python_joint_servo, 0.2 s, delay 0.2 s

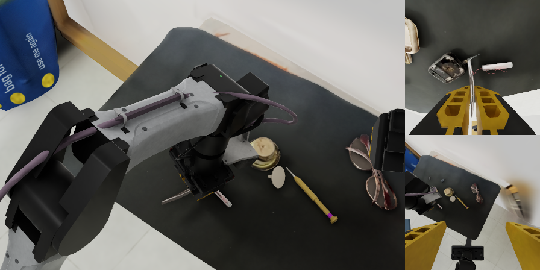R joints -12 77 97 -83 -5 -11, 277 -274 310, 47 -1 -88, 0 -100 1, 94. L joints -36 127 98 -71 -2 13, 311 9 29, -12 13 -98, -76 -65 1, 5. Camera -20 -50 819, 48 7 -88, 14 -99 0
right.servo_j([-0.210, 1.339, 1.696, -1.447, -0.083, -0.193])
right.gripper.move(0.094)
left.servo_j([-0.635, 2.221, 1.710, -1.237, -0.031, 0.228])
left.gripper.move(0.005)

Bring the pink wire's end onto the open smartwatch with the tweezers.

left.servo_j([-0.561, 2.050, 1.462, -1.002, 0.003, 0.313])
left.gripper.move(0.000)
